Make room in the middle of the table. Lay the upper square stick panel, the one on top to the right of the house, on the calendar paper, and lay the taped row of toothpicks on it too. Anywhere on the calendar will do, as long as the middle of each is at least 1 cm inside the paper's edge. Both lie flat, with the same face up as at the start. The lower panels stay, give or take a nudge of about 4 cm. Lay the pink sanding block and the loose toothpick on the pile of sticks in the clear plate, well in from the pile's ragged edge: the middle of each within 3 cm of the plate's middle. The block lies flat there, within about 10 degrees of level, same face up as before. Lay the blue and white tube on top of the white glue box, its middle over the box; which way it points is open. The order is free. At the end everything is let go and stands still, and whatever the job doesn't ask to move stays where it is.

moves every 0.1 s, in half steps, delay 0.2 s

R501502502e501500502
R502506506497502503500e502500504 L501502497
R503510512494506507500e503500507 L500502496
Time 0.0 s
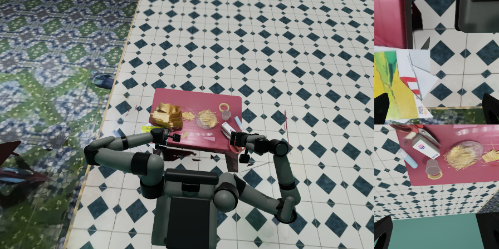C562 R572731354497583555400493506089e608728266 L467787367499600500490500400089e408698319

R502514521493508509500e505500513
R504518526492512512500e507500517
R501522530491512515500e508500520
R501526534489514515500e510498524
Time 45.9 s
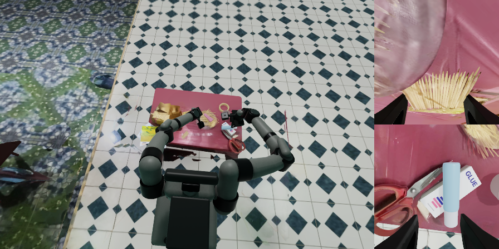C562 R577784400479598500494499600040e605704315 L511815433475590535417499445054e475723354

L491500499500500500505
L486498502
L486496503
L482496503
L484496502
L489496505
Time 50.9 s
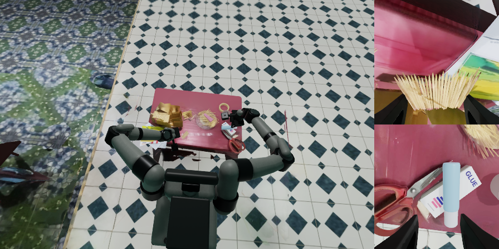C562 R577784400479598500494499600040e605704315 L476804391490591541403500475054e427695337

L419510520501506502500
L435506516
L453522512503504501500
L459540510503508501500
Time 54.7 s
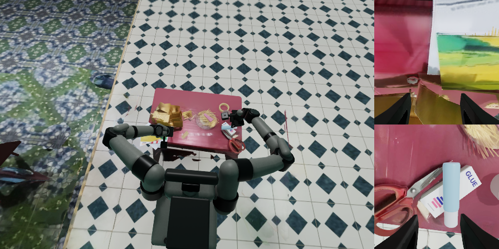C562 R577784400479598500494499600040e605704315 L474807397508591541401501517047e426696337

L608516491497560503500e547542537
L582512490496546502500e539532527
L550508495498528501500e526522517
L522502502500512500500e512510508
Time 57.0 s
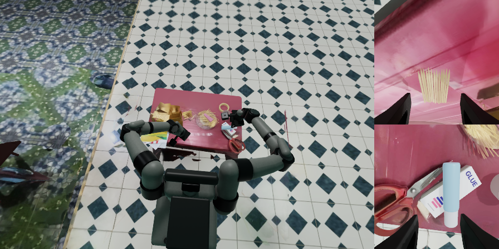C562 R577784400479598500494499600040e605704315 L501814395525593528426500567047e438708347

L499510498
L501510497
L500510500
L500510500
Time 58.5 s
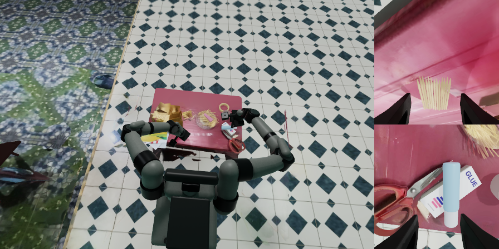C562 R577784400479598500494499600040e605704315 L502815395526593528426500567041e439709347

hold
hold
hold
L499494498500500500506
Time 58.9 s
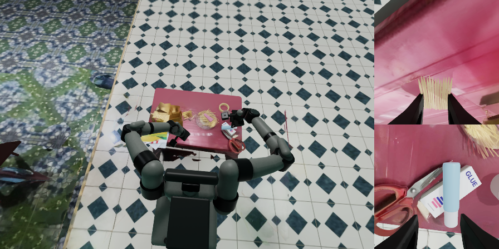C562 R577784400479598500494499600040e605704315 L502815395526592528426500567023e438709347

L499486498
L500470500
L497456503
L494466507
L496484506
L497496503
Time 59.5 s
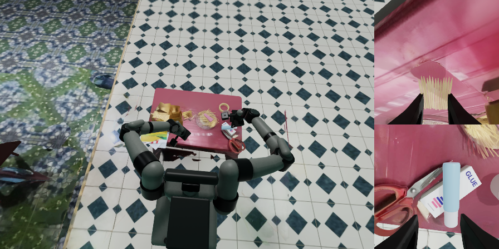C562 R577784400479598500494499600040e605704315 L503810395527592528426501568023e438706347

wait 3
L471494492498488501500
L443490482498478501500
L448492489501482502500
L442494495503484501500
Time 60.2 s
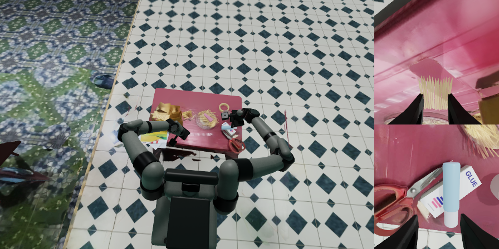C562 R577784400479598500494499600040e605704315 L500809394525593528423501564023e435704345

L439490494502480499500
L426490489500476500500
L443496497501482502500
L448496499501482502500
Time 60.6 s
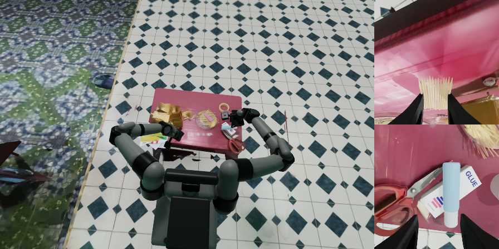C562 R577784400479598500494499600040e605704315 L488808391521593531415501553023e428701340

L442494502502476499500
L435496498500476500500
L422498504501474502500
L427496506500472500500
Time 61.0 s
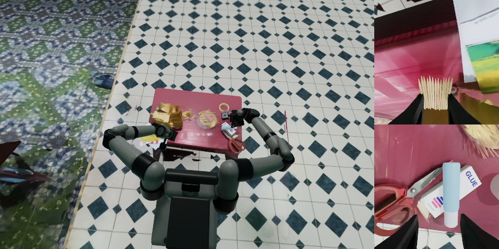C562 R577784400479598500494499600040e605704315 L477807391516593534409501540023e423698335

L431496506500474500500
L428498508501474502500
L425500511503474501500
L421500513501472502500
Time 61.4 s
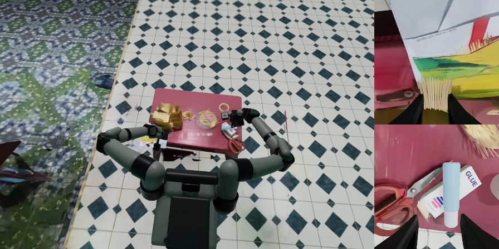C562 R577784400479598500494499600040e605704315 L464806391510593536403501524023e419696330

L416502512501472502500
L423500512501474502500
L432498514502476499500
L449498512502482499500
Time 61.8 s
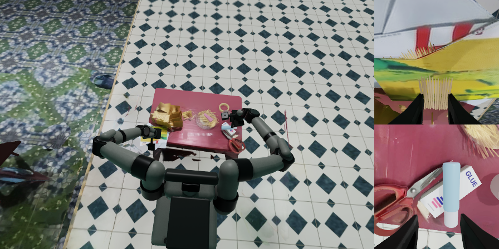C562 R577784400479598500494499600040e605704315 L449807392503593537400500506023e416695326

L465510510502488499500
L475520508502490499500
L481522508502492499500
L489518505
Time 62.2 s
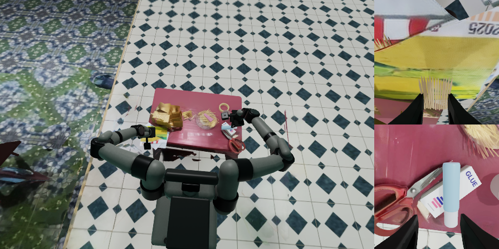C562 R577784400479598500494499600040e605704315 L440808394498593537400500495023e414695325

L490512508501496497500
L496508510
L499508509
L505510507
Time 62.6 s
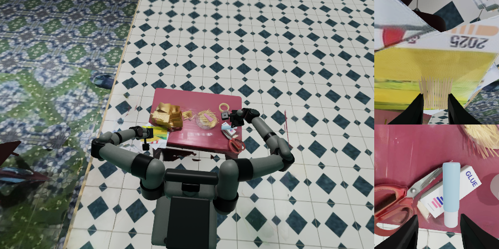C562 R577784400479598500494499600040e605704315 L436811394496593537400499491023e414697325

L505510507
L506508509
L504508509
L504504509
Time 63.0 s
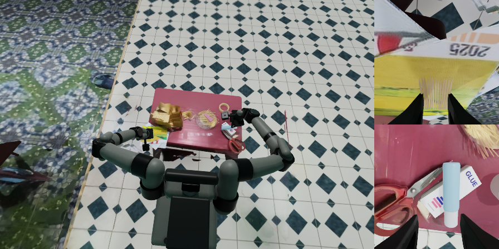C562 R577784400479598500494499600040e605704315 L436813393496593536400499490023e414699326

L505500507
L503498507
L504498509
L504498509
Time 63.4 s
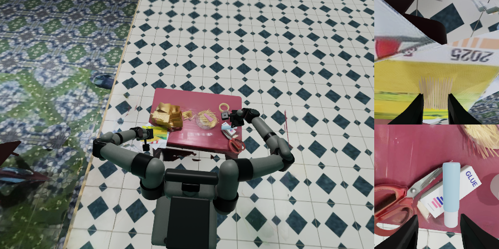C562 R577784400479598500494499600040e605704315 L436814393496593536401500490023e414699326

L503498507
L502498506
L502498504
L501500502500500500514
L501500502500500500514
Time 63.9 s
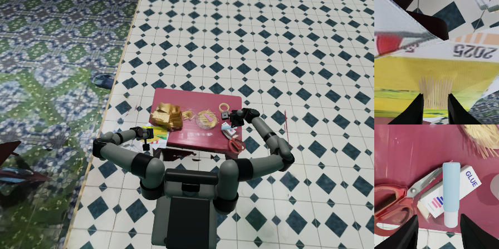C562 R577784400479598500494499600040e605704315 L436814394497593537400500490023e414699326

L500500500500500500510
hold
hold
hold
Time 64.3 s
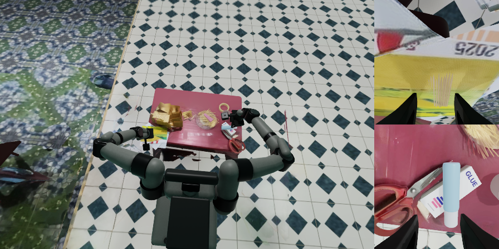C562 R577784400479598500494499600040e605704315 L436814395497593537400500491035e414699326

hold
L500488500
L500476500
L503452501
L498432501
L494420491
L492416480
L491430467
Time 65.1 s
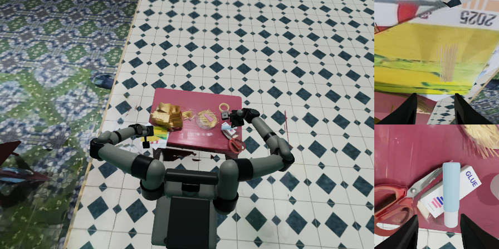C562 R577784400479598500494499600040e605704315 L438804396499592538400502492035e414694323

L488442466
L492470475
L495490487
L497500493
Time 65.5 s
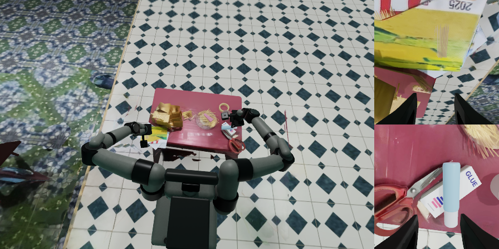C562 R577784400479598500494499600040e605704315 L437791391498592539400502491035e412685315

L501504491
L501504491
L501504491
L502502495
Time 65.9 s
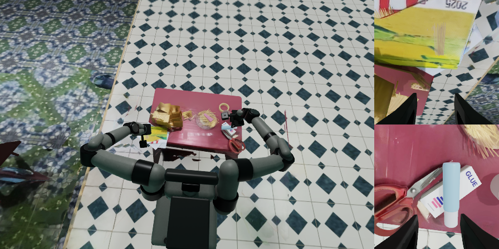C562 R577784400479598500494499600040e605704315 L436790391498592539400501491035e412685314

hold
hold
hold
hold
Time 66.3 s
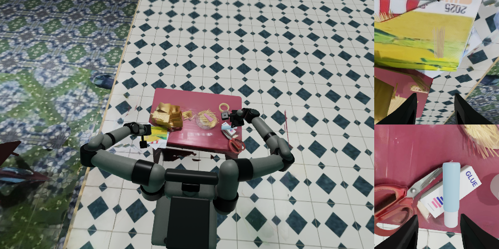C562 R577784400479598500494499600040e605704315 L436791390497592538400501490035e412685314

hold
hold
hold
hold
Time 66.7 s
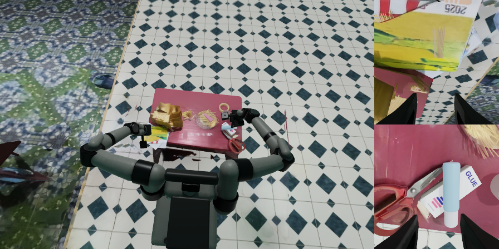C562 R577784400479598500494499600040e605704315 L436791390497592538400501490035e412684314

hold
hold
hold
hold
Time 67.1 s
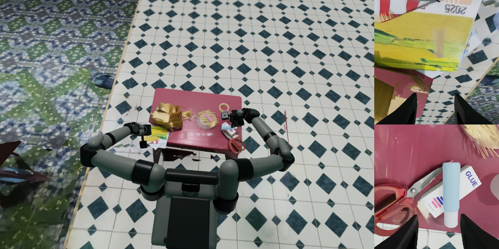C562 R577784400479598500494499600040e605704315 L436791390497592538400501490035e412684314

hold
hold
hold
hold
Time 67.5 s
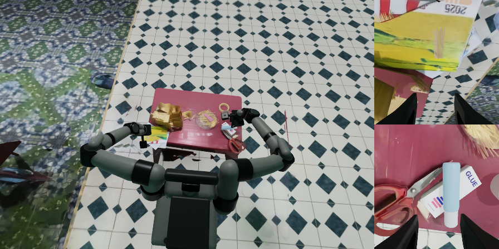C562 R577784400479598500494499600040e605704315 L436791390497592538400501490035e412684314

done
